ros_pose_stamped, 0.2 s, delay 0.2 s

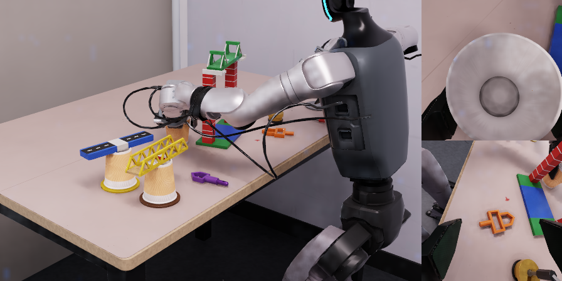R 202 -168 110, 9 85 -52, 92 12 37, 81. L 417 87 43, 44 -64 -63, -83 -56 -1, 68. Camera -489 1169 564, 55 -75 -37, -80 -60 1
right_pose: {position: {x: 0.2016, y: -0.1678, z: 0.1095}, orientation: {x: -0.506, y: -0.710, z: -0.427, w: 0.238}}
right_gripper: {position: 0.0807}
left_pose: {position: {x: 0.4167, y: 0.0865, z: 0.0432}, orientation: {x: 0.796, y: -0.427, z: 0.380, w: 0.198}}
left_gripper: {position: 0.0684}

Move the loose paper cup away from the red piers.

right_pose: {position: {x: 0.2016, y: -0.1678, z: 0.1094}, orientation: {x: -0.506, y: -0.710, z: -0.427, w: 0.239}}
right_gripper: {position: 0.0814}
left_pose: {position: {x: 0.4169, y: 0.0878, z: 0.0429}, orientation: {x: 0.797, y: -0.427, z: 0.379, w: 0.196}}
left_gripper: {position: 0.0632}
